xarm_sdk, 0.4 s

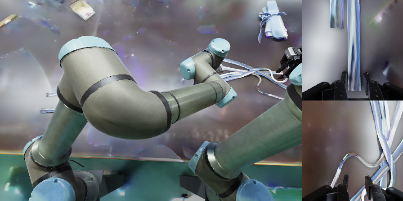R 521 -631 130, 0 1 -100, 100 3 0, 32. L 505 -246 18, 0 -1 -100, -96 -28 0, 32. Camera 81 7 765, 42 0 -91, 1 -100 0
right.set_servo_cartesian([520.6, -631.1, 130.0, -180.0, -0.4, 92.0])
right.set_gripper_position(315)
left.set_servo_cartesian([504.9, -245.7, 17.6, -179.9, -0.4, -73.5])
left.set_gripper_position(313)

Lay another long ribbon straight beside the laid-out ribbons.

right.set_servo_cartesian([520.5, -631.2, 129.9, -180.0, -0.5, 92.1])
right.set_gripper_position(313)
left.set_servo_cartesian([505.1, -245.5, 14.7, -180.0, -0.4, -73.5])
left.set_gripper_position(283)
